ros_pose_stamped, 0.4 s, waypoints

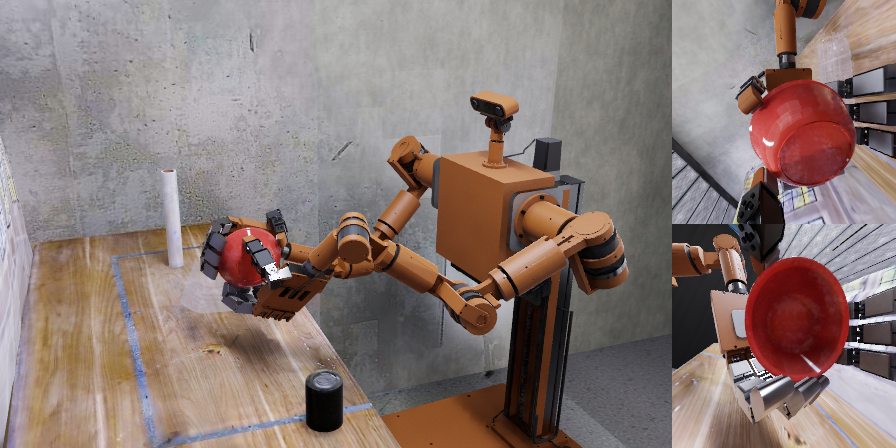R 686 -26 246, -11 99 -3, -87 -8 49, 87, tips -125 -30 148, -199 -143 117, -175 -173 115, -145 -197 109. L 715 -13 238, 5 -79 61, -29 -60 -75, 88, tips -128 38 144, -198 161 104, -162 181 113, -124 198 113. Base. Camera 1182 1525 899, -39 -86 -34, -91 41 0
right_pose: {position: {x: 0.6855, y: -0.0259, z: 0.2464}, orientation: {x: -0.392, y: 0.599, z: 0.621, w: 0.319}}
right_gripper: {position: 0.0873}
right_thumb: {thumb_x: -0.1247, thumb_y: -0.0301, thumb_z: 0.1481}
right_index: {index_x: -0.1991, index_y: -0.1426, index_z: 0.1166}
right_middle: {middle_x: -0.1753, middle_y: -0.1730, middle_z: 0.1153}
right_ring: {ring_x: -0.1454, ring_y: -0.1967, ring_z: 0.1086}
left_pose: {position: {x: 0.7153, y: -0.0131, z: 0.2380}, orientation: {x: 0.088, y: -0.430, z: 0.890, w: 0.118}}
left_gripper: {position: 0.0883}
left_thumb: {thumb_x: -0.1278, thumb_y: 0.0383, thumb_z: 0.1437}
left_index: {index_x: -0.1983, index_y: 0.1608, index_z: 0.1038}
left_middle: {middle_x: -0.1617, middle_y: 0.1812, middle_z: 0.1126}
left_ring: {ring_x: -0.1243, ring_y: 0.1976, ring_z: 0.1127}
base: {forward: 0.0000, left: 0.0000, turn_left: 0.000}

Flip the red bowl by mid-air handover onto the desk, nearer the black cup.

right_pose: {position: {x: 0.6782, y: -0.0300, z: 0.2495}, orientation: {x: -0.388, y: 0.604, z: 0.617, w: 0.323}}
right_gripper: {position: 0.1137}
right_thumb: {thumb_x: -0.1263, thumb_y: -0.0301, thumb_z: 0.1477}
right_index: {index_x: -0.2251, index_y: -0.1611, index_z: 0.1099}
right_middle: {middle_x: -0.2032, middle_y: -0.1941, middle_z: 0.1068}
right_ring: {ring_x: -0.1745, ring_y: -0.2193, ring_z: 0.0946}
left_pose: {position: {x: 0.7153, y: -0.0126, z: 0.2369}, orientation: {x: 0.087, y: -0.433, z: 0.889, w: 0.118}}
left_gripper: {position: 0.0868}
left_thumb: {thumb_x: -0.1276, thumb_y: 0.0384, thumb_z: 0.1437}
left_index: {index_x: -0.1988, index_y: 0.1613, index_z: 0.1040}
left_middle: {middle_x: -0.1622, middle_y: 0.1818, middle_z: 0.1129}
left_ring: {ring_x: -0.1237, ring_y: 0.1971, ring_z: 0.1129}
